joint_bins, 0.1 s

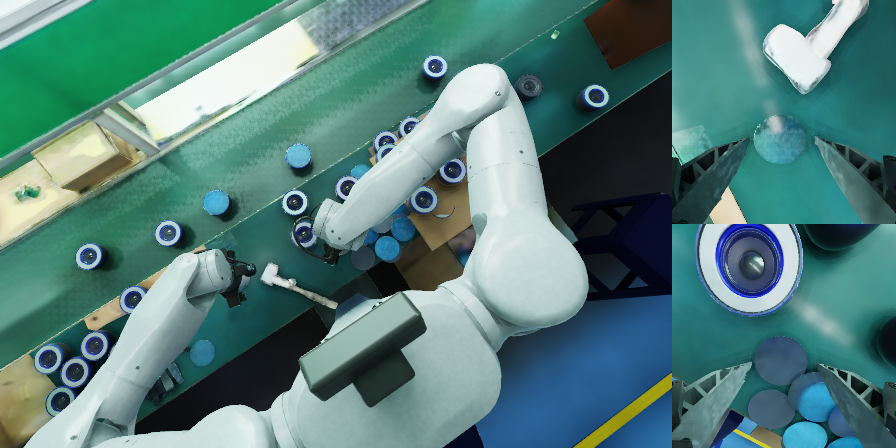R joints -18 -53 -30 -121 131 26 -62, 208 -73 21, 0 -1 -100, 56 -83 1, 76. L joints 42 -28 -4 -113 15 38 -62, 273 210 17, -1 1 -100, -96 27 1, 75. Camera 123 -13 908, 14 -9 -99, -55 -84 -1

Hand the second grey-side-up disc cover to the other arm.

127 127 128 129 127 128 129 234 128 128 128 128 128 128 128 234
